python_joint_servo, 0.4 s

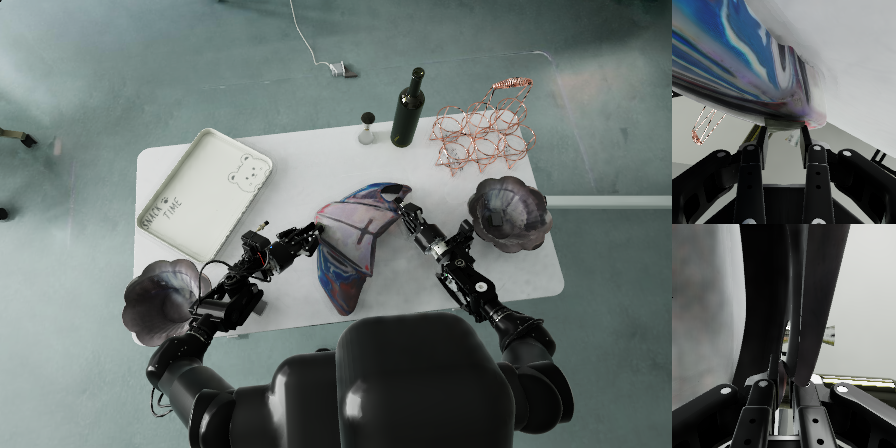R joints 17 -10 47 55 -54 7 22, 479 -148 66, 86 47 -20, 19 6 98, 10. L joints -22 21 -37 -69 105 -1 -21, 420 90 77, 61 -73 -32, 51 67 -55, 33. Camera 74 49 1166, 31 -1 -95, -8 -100 -1
right.servo_j([0.304, -0.175, 0.817, 0.967, -0.948, 0.114, 0.381])
right.gripper.move(0.010)
left.servo_j([-0.376, 0.374, -0.649, -1.201, 1.834, -0.014, -0.368])
left.gripper.move(0.033)

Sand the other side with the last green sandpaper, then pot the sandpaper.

right.servo_j([0.299, -0.176, 0.811, 0.964, -0.948, 0.112, 0.364])
right.gripper.move(0.000)
left.servo_j([-0.388, 0.413, -0.606, -1.378, 1.945, -0.032, -0.183])
left.gripper.move(0.000)
